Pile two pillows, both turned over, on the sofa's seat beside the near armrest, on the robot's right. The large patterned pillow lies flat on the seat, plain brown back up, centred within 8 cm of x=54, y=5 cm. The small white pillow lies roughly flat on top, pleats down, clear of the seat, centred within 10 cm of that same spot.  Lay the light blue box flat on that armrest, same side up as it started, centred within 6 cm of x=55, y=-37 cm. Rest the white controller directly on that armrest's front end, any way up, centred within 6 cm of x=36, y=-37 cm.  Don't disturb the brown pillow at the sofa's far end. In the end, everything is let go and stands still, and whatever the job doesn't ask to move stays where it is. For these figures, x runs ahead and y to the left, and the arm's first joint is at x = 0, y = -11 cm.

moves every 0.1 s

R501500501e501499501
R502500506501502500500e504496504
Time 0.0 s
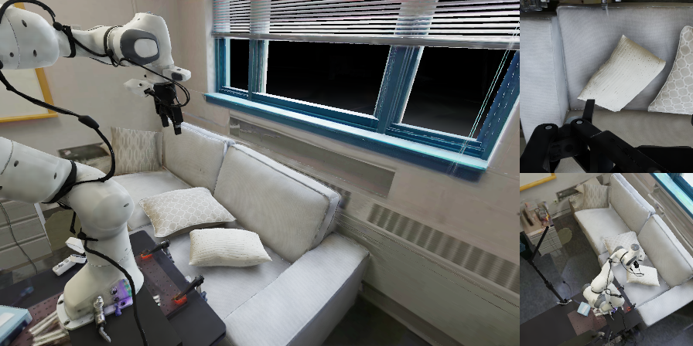C527 R425575460506600507431499572087e367524349

R505500513501504501500e509492508
R509499522502508502500e515487514
R513499531502511503500e522482521
R516499541503514504500e530477528
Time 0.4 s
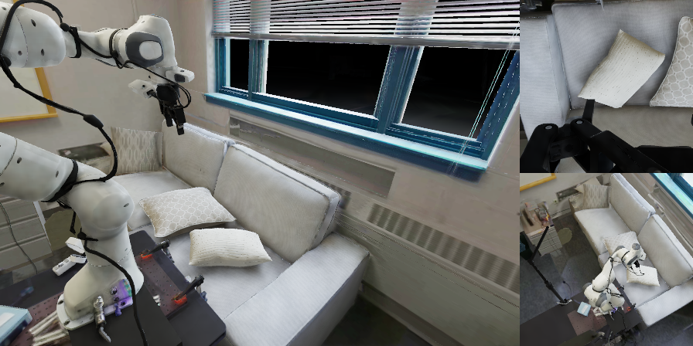C527 R427576464506599509436497577087e369522352

R519500550503517505500e537474535
R522502558503519506500e544472542
R525506565503522507500e549472550
R529512572503524507500e553474557
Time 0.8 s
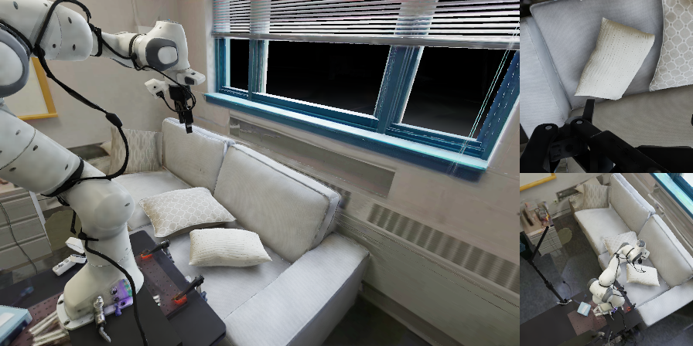C527 R433578479503599513452490587087e378516362

R532518577503526507500e557478564
R533526582502528508500e559483571
R534534586502530508500e560490577
R535543589501532509500e560497583
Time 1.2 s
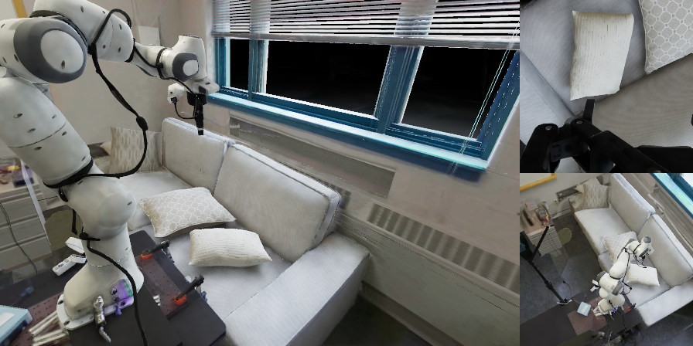C527 R441586501499599517479483596087e393511380

R536553591501534509500e559506587
R536562591501535508500e556515591
R535572590501536508500e552525592
R532581588500536507500e548535593
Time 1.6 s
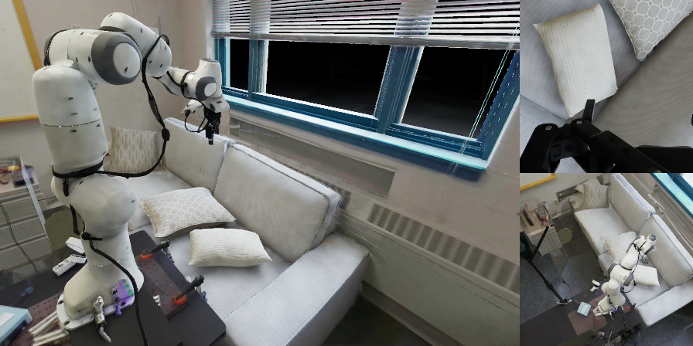C527 R450605525497598520515481597087e407514403

R530589584500536507500e544544591
R527596579500536506500e539553589
R524602573501536505500e533561585
R521607566501536504500e527568580
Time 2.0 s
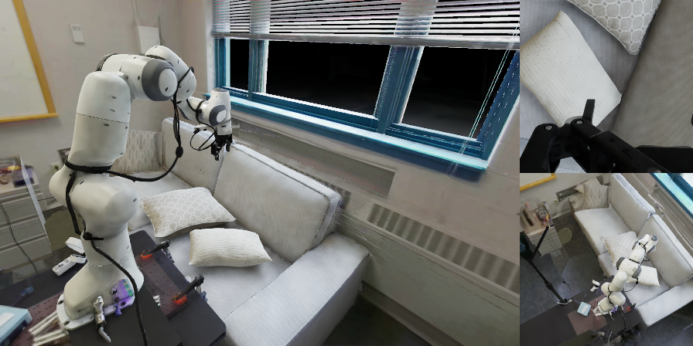C527 R456635545497598521550483585087e418527427

R517610559501535504500e521573574
R514611551501534503500e516578567
R511611544502532502500e511581560
R508609536502530501500e506582552
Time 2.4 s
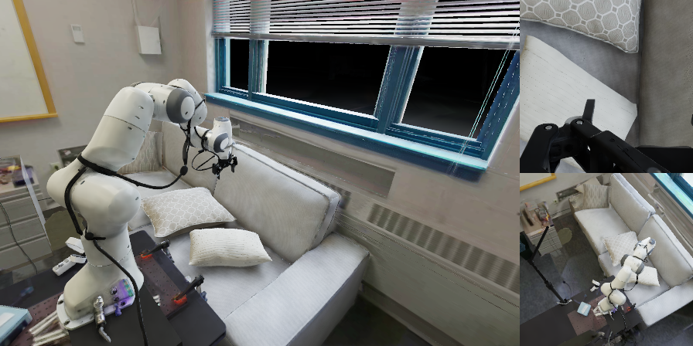C527 R458669556499598522576486564087e423547445

R504606529502528501500e502582545
R502601523503526500500e498580537
R500594517503524500500e496577530
R499587513503522500500e494573524
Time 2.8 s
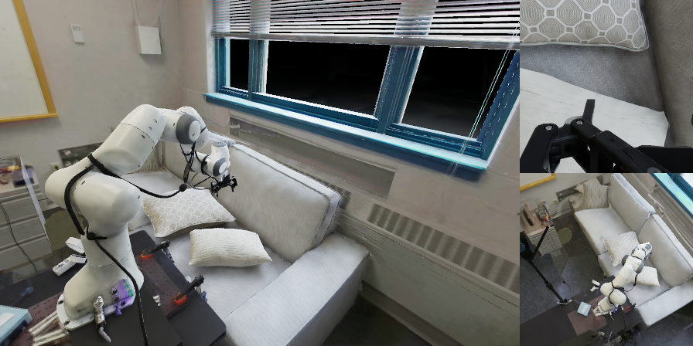C527 R456701559502597523590488542087e424568456

R498578509503520499500e493567518
R498568507504517499500e493561513
R498557506504515499500e492553509
R499546505503512499500e493544506
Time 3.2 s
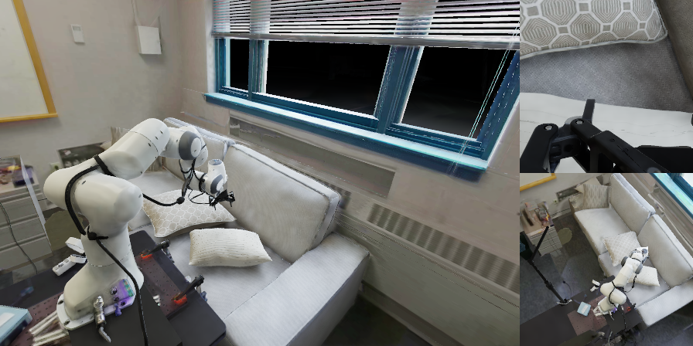C527 R453722557505597524596489527087e423584460

R500534505503510499500e493535504
R502521507502507498500e494525503
R504510508502504498500e495516502
R504502509501503498500
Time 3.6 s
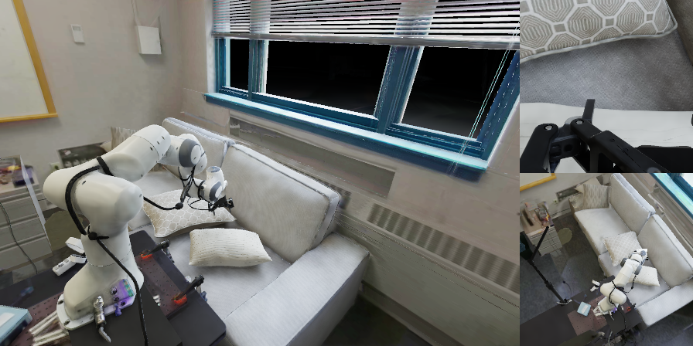C527 R453730557506597525597489521087e422591460

R505499509501502498500
R504498507
R503499506
R503500505
